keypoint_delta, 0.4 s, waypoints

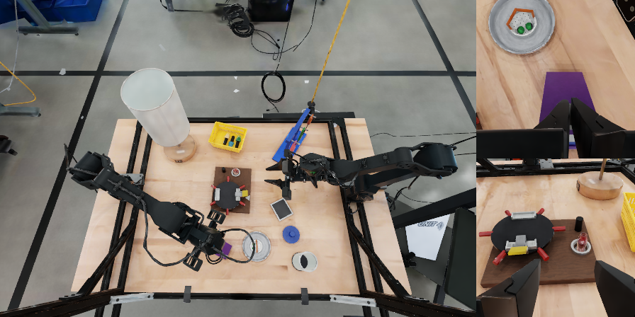R 108 800 295, -89 43 12, 13 -1 99, 39. L -80 801 51, 38 91 -19, -44 0 -90, 0. Camera 932, -1 91 41, 100 1 0

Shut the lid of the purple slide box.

R500500499499499497500499506 L464525518503498498502498498
